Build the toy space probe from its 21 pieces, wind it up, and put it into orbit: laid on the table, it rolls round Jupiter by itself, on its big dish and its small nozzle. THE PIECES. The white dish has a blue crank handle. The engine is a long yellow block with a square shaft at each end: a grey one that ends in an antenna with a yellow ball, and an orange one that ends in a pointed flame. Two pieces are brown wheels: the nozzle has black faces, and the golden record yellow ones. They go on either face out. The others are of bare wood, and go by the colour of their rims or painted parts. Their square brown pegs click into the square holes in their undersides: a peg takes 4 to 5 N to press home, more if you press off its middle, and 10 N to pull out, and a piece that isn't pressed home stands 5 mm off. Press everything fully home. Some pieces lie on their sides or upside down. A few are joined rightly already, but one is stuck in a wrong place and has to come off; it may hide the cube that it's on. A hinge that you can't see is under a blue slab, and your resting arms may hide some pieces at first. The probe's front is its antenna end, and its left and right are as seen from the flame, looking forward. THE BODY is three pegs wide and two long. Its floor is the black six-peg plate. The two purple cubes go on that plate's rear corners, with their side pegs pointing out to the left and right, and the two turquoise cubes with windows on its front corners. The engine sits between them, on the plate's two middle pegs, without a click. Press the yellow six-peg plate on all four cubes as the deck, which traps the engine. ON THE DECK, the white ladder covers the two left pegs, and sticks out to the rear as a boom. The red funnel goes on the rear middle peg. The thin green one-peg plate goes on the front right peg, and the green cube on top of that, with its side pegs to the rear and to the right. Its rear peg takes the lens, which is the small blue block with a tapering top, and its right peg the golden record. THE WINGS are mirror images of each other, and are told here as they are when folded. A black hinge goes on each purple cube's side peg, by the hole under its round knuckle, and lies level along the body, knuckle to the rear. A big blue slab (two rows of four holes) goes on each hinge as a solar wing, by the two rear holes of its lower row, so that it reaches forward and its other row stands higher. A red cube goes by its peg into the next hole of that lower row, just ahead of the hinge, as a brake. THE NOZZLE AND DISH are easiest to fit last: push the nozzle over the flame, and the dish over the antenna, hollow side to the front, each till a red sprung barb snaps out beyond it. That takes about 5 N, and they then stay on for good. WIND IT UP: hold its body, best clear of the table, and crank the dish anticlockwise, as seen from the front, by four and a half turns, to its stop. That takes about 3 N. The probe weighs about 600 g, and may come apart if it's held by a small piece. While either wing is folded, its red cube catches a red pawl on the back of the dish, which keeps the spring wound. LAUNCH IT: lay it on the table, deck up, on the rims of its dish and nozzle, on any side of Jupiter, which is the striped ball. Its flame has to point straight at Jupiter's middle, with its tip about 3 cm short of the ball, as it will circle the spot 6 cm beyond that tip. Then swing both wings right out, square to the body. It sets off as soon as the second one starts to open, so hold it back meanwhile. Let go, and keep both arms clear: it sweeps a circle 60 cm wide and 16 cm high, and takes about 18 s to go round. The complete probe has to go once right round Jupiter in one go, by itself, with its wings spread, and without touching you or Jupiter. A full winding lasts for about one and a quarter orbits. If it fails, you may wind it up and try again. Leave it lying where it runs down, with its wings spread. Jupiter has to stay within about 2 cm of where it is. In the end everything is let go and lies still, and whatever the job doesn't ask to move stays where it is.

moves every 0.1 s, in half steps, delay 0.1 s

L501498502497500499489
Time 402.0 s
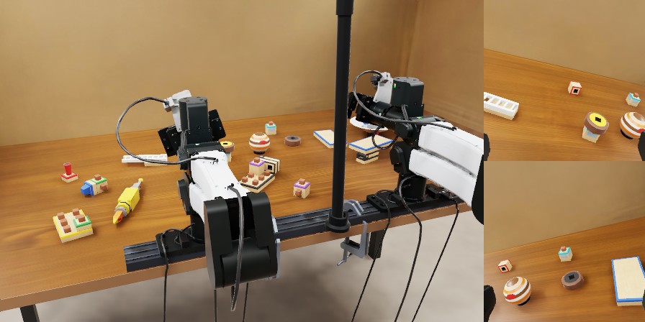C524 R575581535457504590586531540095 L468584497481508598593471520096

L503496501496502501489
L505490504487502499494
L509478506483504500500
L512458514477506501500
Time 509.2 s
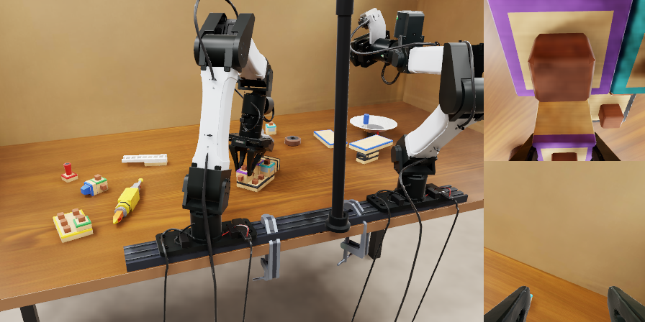C524 R574544554445500583581474553051 L501619503486596477584499446031

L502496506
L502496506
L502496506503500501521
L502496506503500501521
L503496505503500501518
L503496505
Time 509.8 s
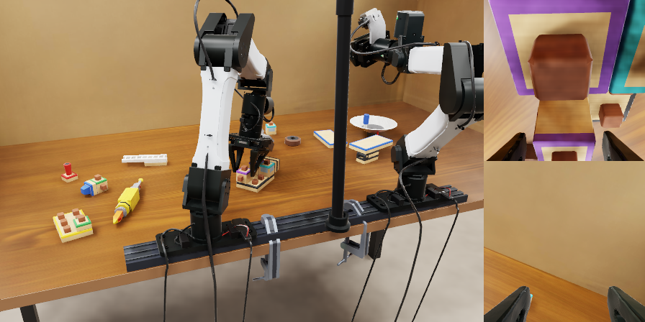C524 R574544554445500583581474553051 L501619503486596477584499446050

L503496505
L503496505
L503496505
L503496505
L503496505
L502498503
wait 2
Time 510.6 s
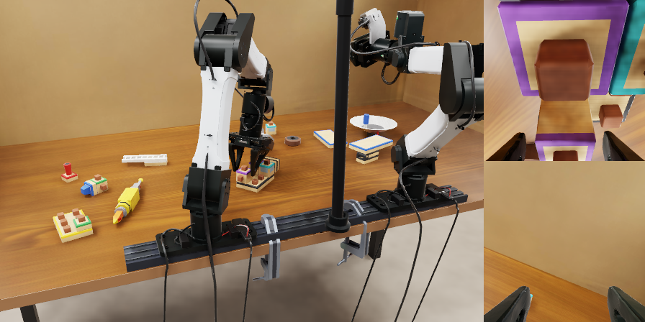C524 R574544554445500583581474553051 L501619504486596477585500447050

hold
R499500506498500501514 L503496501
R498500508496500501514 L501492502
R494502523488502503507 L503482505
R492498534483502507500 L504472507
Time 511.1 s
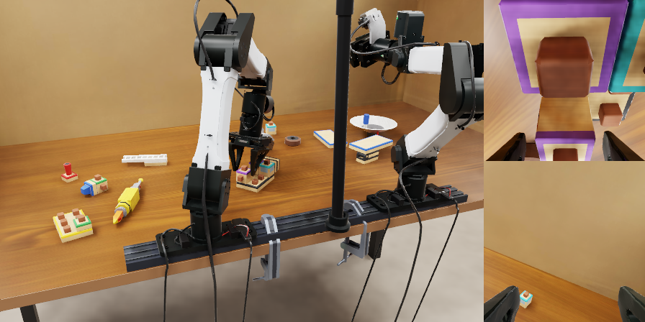C524 R574544554445501583581474553065 L501618503486596477585500447050

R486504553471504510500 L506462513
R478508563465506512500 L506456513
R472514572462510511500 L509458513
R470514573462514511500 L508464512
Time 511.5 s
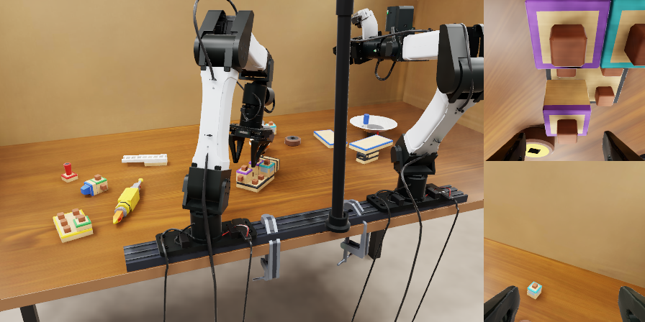C524 R571548563445514582582487556065 L501612505486596476585500447050

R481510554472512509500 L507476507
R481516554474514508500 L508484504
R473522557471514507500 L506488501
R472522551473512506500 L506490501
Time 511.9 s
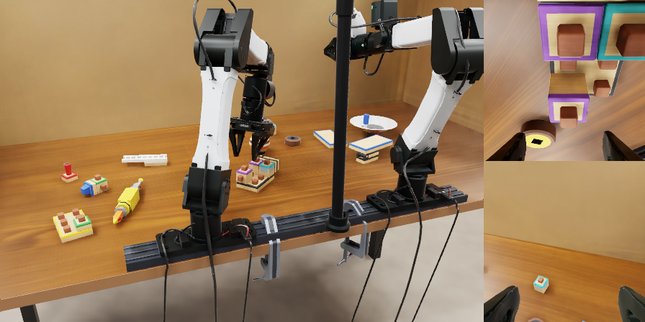C524 R566552573449527581585500553065 L502609506486596477585500448050

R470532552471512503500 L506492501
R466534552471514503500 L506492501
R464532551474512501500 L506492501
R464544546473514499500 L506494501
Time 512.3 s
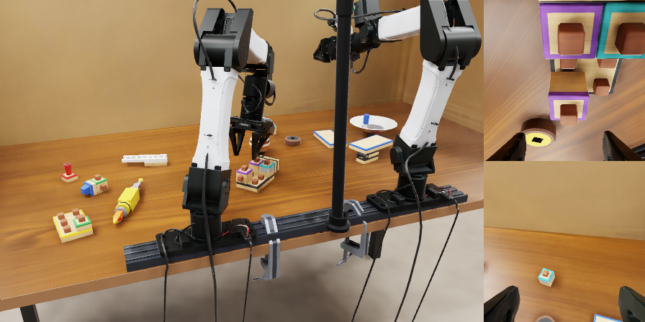C524 R561558581452541578587509549065 L502608506486596477585500448050

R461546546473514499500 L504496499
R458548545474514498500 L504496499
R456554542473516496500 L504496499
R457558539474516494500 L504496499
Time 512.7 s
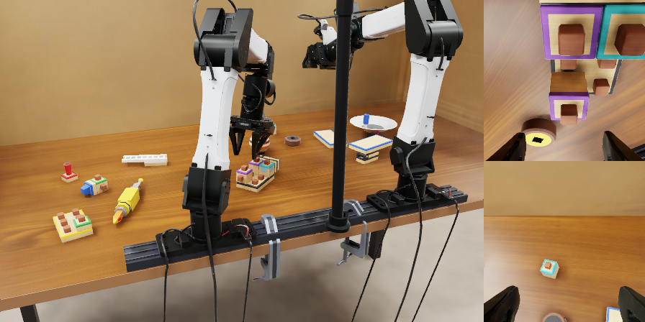C524 R554567588457554572589515542065 L502608506486596477585500448050

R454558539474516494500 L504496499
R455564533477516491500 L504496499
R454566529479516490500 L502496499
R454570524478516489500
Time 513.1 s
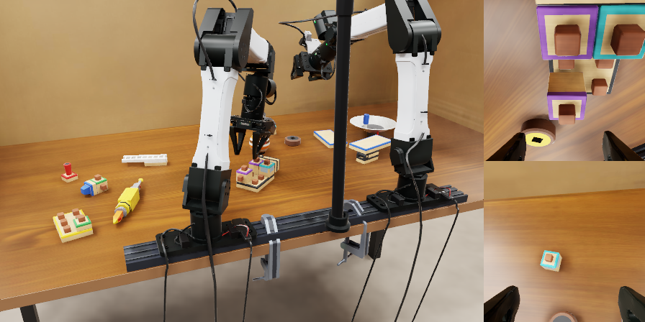C524 R546578593464566566592516535065 L502608506486596477585500447050

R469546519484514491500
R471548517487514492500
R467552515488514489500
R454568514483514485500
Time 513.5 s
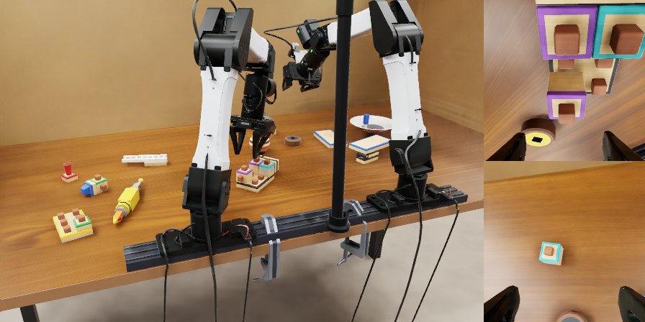C524 R541587596471574560595514528065 L502608506486596478585500447051

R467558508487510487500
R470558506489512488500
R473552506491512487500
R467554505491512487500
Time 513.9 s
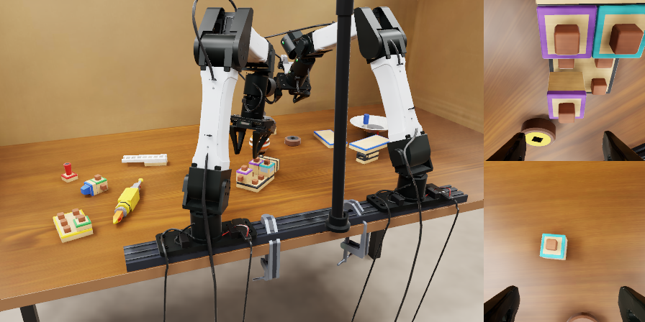C524 R535596596478581555597510524065 L502607506486597478585500447051

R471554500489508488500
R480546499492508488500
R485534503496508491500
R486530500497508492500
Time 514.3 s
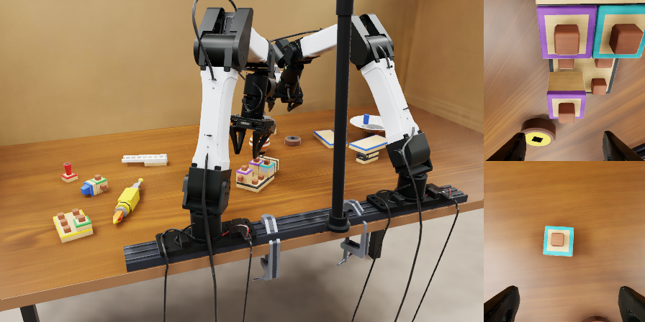C524 R531605596486585551598505520065 L502607506486597478585500447051

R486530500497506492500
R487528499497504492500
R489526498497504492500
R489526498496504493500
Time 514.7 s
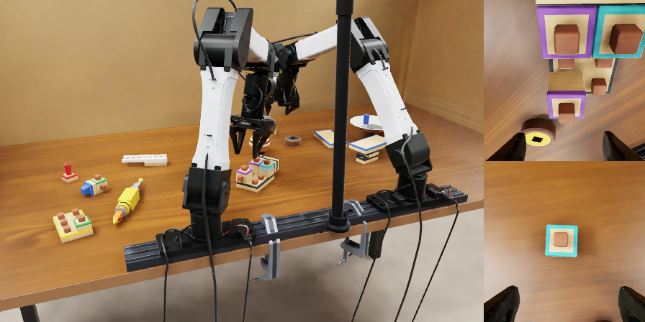C524 R529608596489586550598503518065 L502607506486597478585500447051

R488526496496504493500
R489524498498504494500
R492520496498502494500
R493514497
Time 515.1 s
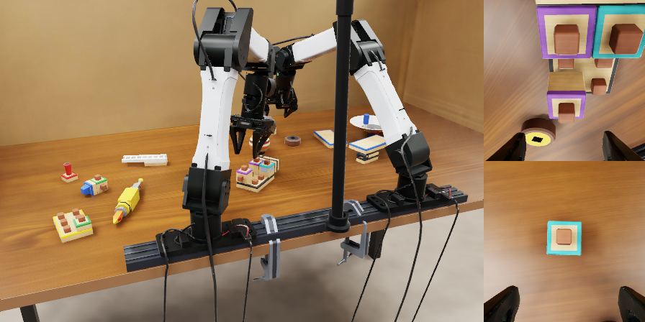C524 R528610596491587549599501516065 L502607506486597478585500447051

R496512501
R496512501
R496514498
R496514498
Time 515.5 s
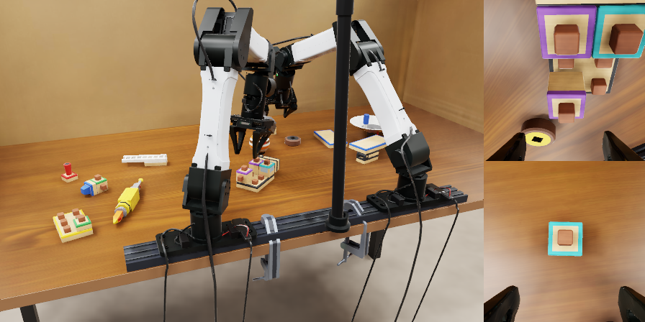C524 R528610596491587549599501516065 L502607506486597478585500447051

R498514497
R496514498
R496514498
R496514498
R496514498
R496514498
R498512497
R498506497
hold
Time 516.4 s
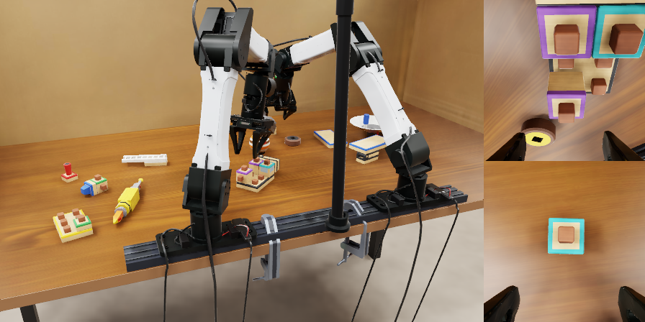C524 R528612596493587548599499516065 L502607506486597478585500447051

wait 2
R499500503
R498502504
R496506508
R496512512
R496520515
